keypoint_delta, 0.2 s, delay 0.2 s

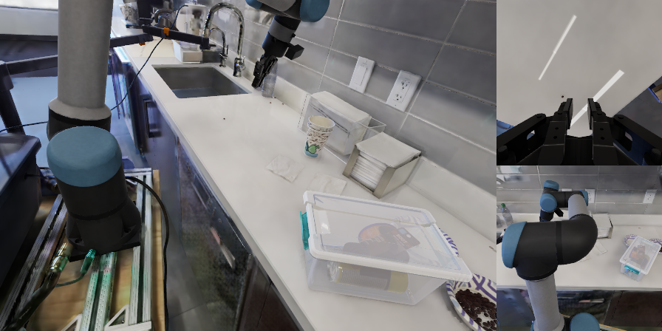R 66 265 889, -28 95 14, -45 0 -89, 20. Camera 478, 7 57 82, 99 -12 0

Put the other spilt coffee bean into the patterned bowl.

R477556545497500497501500505
